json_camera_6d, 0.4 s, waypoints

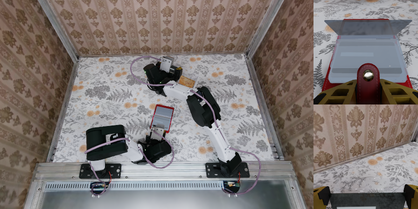R 86 -210 1040, 52 -64 57, 85 41 -33, 84. L 12 139 995, 22 -57 79, 97 20 -12, 21. Camera 954, -3 -49 -87
{"right": {"position": [0.086, -0.210, 1.040], "rotation": [0.024, -0.653, -0.757, 0.851, 0.411, -0.328], "gripper": 0.084}, "left": {"position": [0.012, 0.139, 0.995], "rotation": [0.095, -0.795, -0.599, 0.972, 0.205, -0.117], "gripper": 0.021}}

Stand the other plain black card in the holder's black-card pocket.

{"right": {"position": [0.082, -0.215, 1.044], "rotation": [0.049, -0.636, -0.770, 0.857, 0.422, -0.294], "gripper": 0.078}, "left": {"position": [0.012, 0.140, 0.995], "rotation": [0.095, -0.795, -0.599, 0.972, 0.204, -0.117], "gripper": 0.000}}
